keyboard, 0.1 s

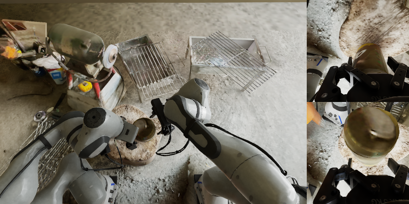R 13 845 350, -51 85 -14, -40 -9 91, 88. L -94 832 298, 23 96 18, -39 -8 92, 88. Camera 1158, 1 87 50, 100 -1 0

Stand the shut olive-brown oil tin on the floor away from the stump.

L> d1 f3 w2
